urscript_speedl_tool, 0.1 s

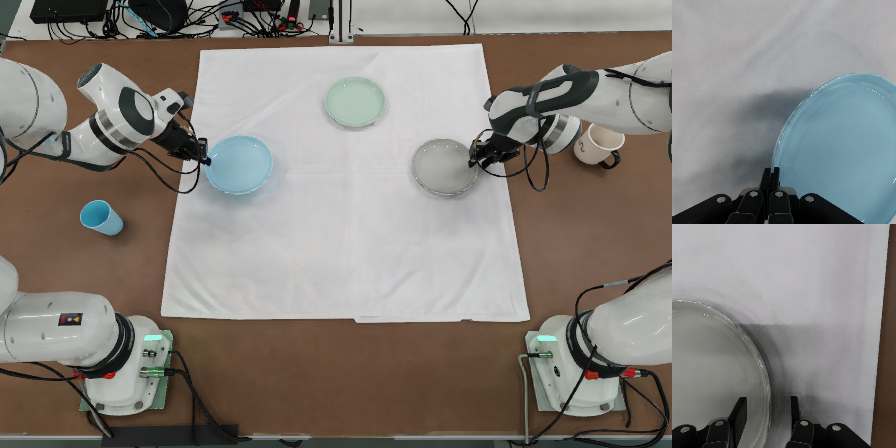R 381 989 582, -28 96 -1, 96 28 3, 40. L -377 950 576, 39 92 -2, 92 -39 -7, 3. Camera 1018, -2 93 38, 100 2 0

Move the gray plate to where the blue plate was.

speedl(in_tool([0.000, 0.000, 0.000, 0.00, 0.00, 0.00]), a=5) # right
rq_move(141) # right
speedl(in_tool([0.000, 0.000, 0.000, 0.00, 0.00, 0.00]), a=5) # left
rq_move(255) # left
